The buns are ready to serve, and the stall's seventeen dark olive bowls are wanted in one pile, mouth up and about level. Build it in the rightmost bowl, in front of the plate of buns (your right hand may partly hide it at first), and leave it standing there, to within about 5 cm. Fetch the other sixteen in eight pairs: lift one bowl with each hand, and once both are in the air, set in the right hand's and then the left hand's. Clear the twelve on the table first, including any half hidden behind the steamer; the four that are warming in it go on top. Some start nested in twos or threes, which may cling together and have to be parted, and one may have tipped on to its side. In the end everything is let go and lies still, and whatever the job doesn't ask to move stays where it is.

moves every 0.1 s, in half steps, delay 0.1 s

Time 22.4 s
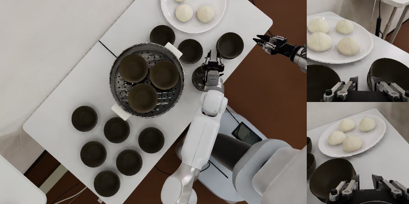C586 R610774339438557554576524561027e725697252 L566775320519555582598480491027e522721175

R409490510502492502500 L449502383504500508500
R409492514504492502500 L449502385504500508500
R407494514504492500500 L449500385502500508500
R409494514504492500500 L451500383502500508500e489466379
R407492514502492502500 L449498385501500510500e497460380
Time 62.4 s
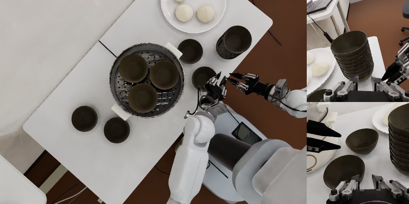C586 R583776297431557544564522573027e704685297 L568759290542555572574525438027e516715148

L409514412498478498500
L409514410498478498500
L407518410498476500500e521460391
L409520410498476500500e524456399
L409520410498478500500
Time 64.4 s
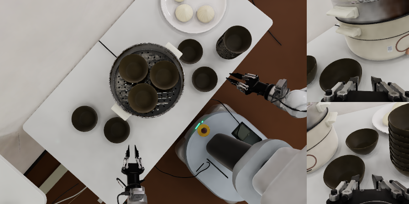C586 R583776297431557544564522573027e704685297 L476777219490557581598522496027e523678097

L496496500
hold
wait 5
R488510507 L499510516
R475522516 L496522530
R450536529 L497538556
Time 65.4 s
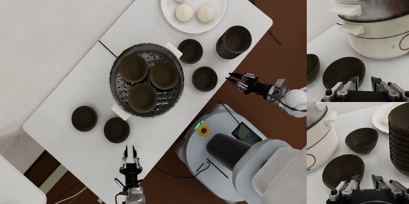C586 R582779298431557544564521574027e702688297 L476778222490557581598522496027e523683099

R435546540 L492550568
R438538536 L494546564
R448530529 L491538548
R465520516 L492524530
R477512511 L497516518
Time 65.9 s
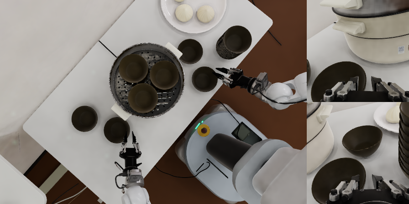C586 R570788306431557544564521574027e696698296 L474787235490557582598521497027e522697107

R488506505500500500473 L500512508500498502473
R492504505500500500473 L504510508500500500473
R494500504500500500482 L506508504500500500483
L504506500
Re504504492 L504506500
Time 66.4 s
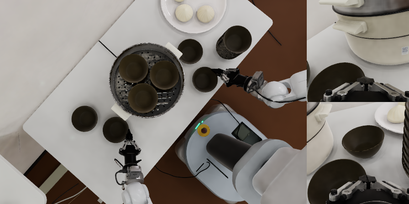C586 R568789306431557544564521574004e695700296 L473788237489557582597523498002e522699109

Re506504492 L506506500
R500484498 L506490500
R500470498 L506476498
R500442502 L500444496
R500420504 L494420496
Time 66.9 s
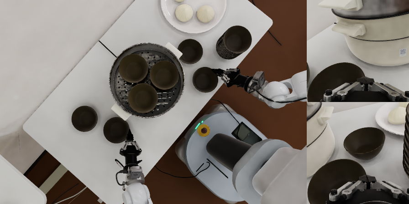C586 R568784306431558544565521573004e696698296 L474784236489558581598522497002e522696107

R498424504 L492426496
R498442504 L496446496
R502470504 L498474498
R500486504 L498488500
R500496504
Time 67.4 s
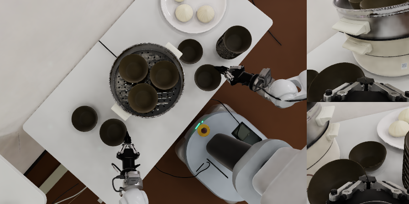C586 R568773306431557544564521574004e698693298 L473773235489557581597522497002e521689103

R500496502
hold
hold
hold
hold
hold
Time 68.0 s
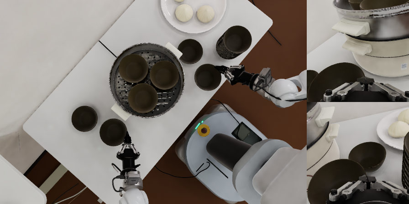C586 R568773306431557544564521574004e699691299 L473773235489557582597522497002e521687102

hold
R504482506 L511498489
R507466512 L521494477
R516430527500502500497 L552488465498506500498
R524402540500504500497 L577482459500510500498
R536386560502506500497 L604478466500516498498
R548388573504508498497 L624480478498520498498
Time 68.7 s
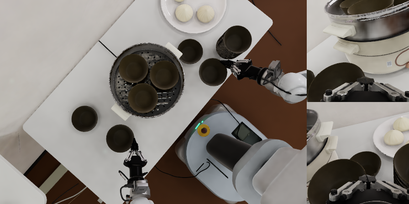C586 R573756312432559544566523571004e704675300 L486769226493557582597523492002e522676097

R563400588504510496497 L630474496500522500498
R572414597504510498497 L632474504500522500498
R588440608504514496497 L632474512500522498498
R597462610504516494497 L629474518500524498498
R582492593504514494498 L627472526500522500498
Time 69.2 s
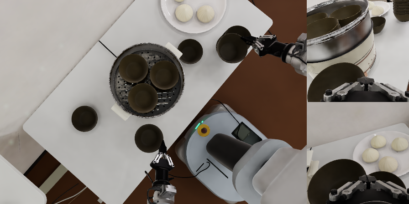C586 R590739334438560550573523564004e711647297 L517762227509558581594523473002e523667095

R568516572502510494497e495450492 L624472532500522500498
R538550536500506498497e489502511 L624468544502524498498
R523574519 L617466555502524498498
R508580498 L604464570504522500498
R502572496 L597460582504522500498e512624529
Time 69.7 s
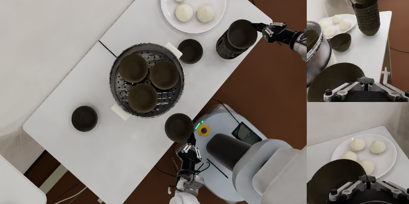C586 R599749343441560554576519561004e710642296 L546756238524559577586523455002e523678099

R500550496 L587460591504522500498e511640551
R500534496 L576458599506522500498
R500518500 L568462602504522502498
R502512500 L564466606502520500498
R502508500500500500525 L560466608502520500498
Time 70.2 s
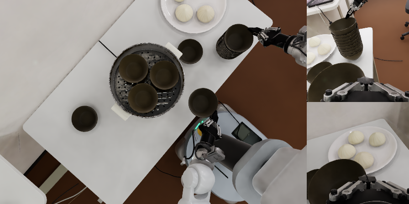C586 R599756343441560554577520561004e710649298 L567748262539558572576524439002e523707119

R502508500500500500525 L558470608502520502498
R508496495500500500520 L556472608502518502498
R517486487498500500507 L558474608502516502498
R539470480 L550476599502514502498
R559456478 L547478589502514500498
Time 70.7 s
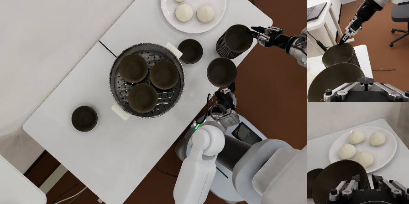C586 R601753341440560553576522561027e709643296 L582740289550557565565525429002e519720152

R577458487 L530486566500510502498
R584464495 L519492545500506502498
R572478504 L509498521
R554488507 L504500506
R526494506
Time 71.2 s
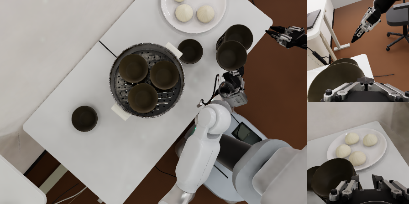C586 R617745338441561553576521561028e708623291 L586738298552557563562526426002e519721167

R512498505
hold
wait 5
L511494517500502500498
L520490533500506500498
L536480564500510500498
